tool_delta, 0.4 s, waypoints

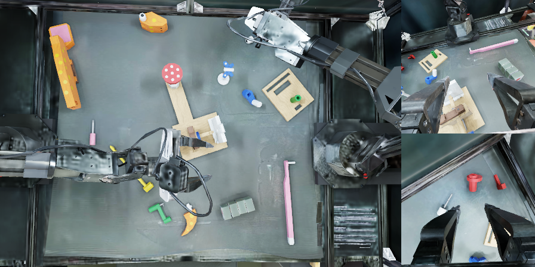R 257 740 314, 40 86 31, 82 -19 -53, 38. L 56 647 -30, 92 40 0, -7 16 -98, 62. Camera 846, 6 100 5, 100 -6 0

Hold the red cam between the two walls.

R497504547498500500501 L482506492511511486501
